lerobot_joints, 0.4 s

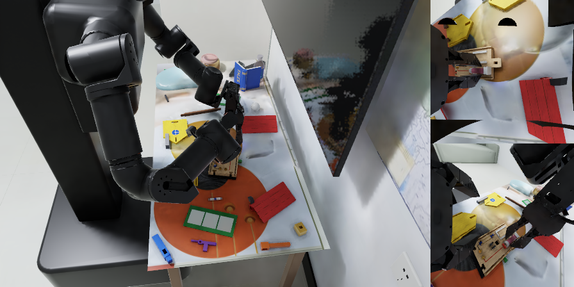R joints -13 -39 45 -112 -71 64 2, 218 3 110, -17 65 -75, 62 -52 -59, 108. L joints -27 27 -63 -98 143 -43 70, 353 50 48, -6 -25 -97, 97 -24 0, 25. Camera 194 -895 1032, 7 70 -71, 100 -9 0
{"right_j1.pos": -13.5, "right_j2.pos": -39.4, "right_j3.pos": 44.5, "right_j4.pos": -111.9, "right_j5.pos": -70.7, "right_j6.pos": 64.3, "right_j7.pos": 1.9, "right_grip.pos": 100, "left_j1.pos": -26.8, "left_j2.pos": 26.8, "left_j3.pos": -63.1, "left_j4.pos": -97.9, "left_j5.pos": 142.8, "left_j6.pos": -43.1, "left_j7.pos": 70.5, "left_grip.pos": 23}

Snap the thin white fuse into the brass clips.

{"right_j1.pos": -13.5, "right_j2.pos": -39.4, "right_j3.pos": 44.5, "right_j4.pos": -111.9, "right_j5.pos": -70.7, "right_j6.pos": 64.3, "right_j7.pos": 1.9, "right_grip.pos": 100, "left_j1.pos": -26.7, "left_j2.pos": 26.9, "left_j3.pos": -63.1, "left_j4.pos": -97.9, "left_j5.pos": 143.0, "left_j6.pos": -42.8, "left_j7.pos": 70.4, "left_grip.pos": 0}
